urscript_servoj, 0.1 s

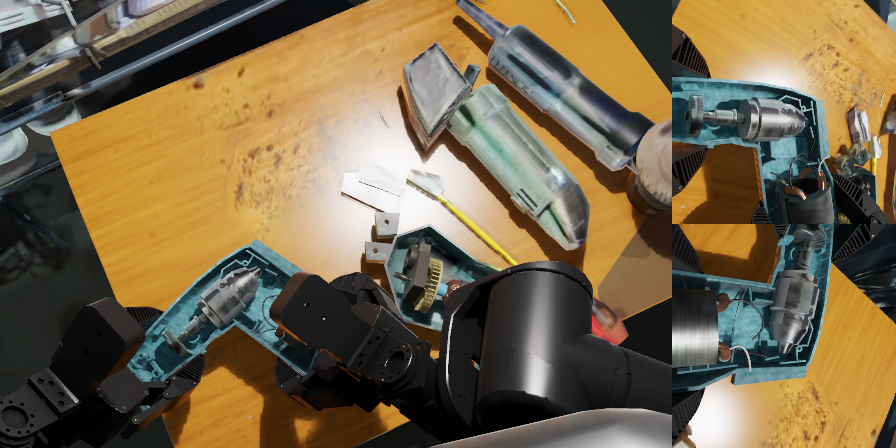R joints 2 -27 48 -125 -40 63 -32, 256 11 47, 43 36 -83, 64 -77 0, 84. L joints 22 46 -18 -129 3 42 -31, 277 145 57, 29 -53 -79, -88 -48 0, 54. Camera 152 11 905, 23 -7 -97, -28 -96 0
servoj([0.0332, -0.4694, 0.8379, -2.1833, -0.6963, 1.1010, -0.5507]) # right
rq_move(27) # right
servoj([0.3815, 0.8018, -0.3226, -2.2451, 0.0526, 0.7388, -0.5393]) # left
rq_move(109) # left

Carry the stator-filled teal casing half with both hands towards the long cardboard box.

servoj([-0.1039, -0.4404, 0.8502, -2.0957, -0.6996, 1.1376, -0.4475]) # right
rq_move(136) # right
servoj([0.3111, 0.7583, -0.3061, -2.1937, 0.0736, 0.7684, -0.5495]) # left
rq_move(219) # left
